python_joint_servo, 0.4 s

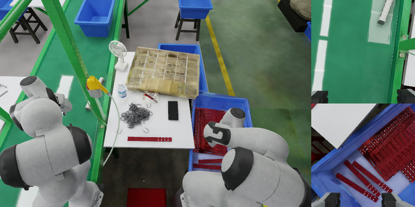R joints -5 -20 -24 -169 -16 149 -9, 297 -440 168, 0 -1 -100, 67 -75 0, 47. L joints 62 -23 -36 -150 -17 129 74, 364 488 272, 0 0 -100, 18 -98 0, 78. Camera -146 -46 1158, 56 -1 -83, 2 -100 3
right.servo_j([-0.081, -0.351, -0.413, -2.950, -0.287, 2.605, -0.159])
right.gripper.move(0.047)
left.servo_j([1.075, -0.407, -0.624, -2.613, -0.305, 2.251, 1.295])
left.gripper.move(0.078)

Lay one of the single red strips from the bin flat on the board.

right.servo_j([-0.004, -0.033, -0.594, -2.904, -0.131, 2.864, -0.680])
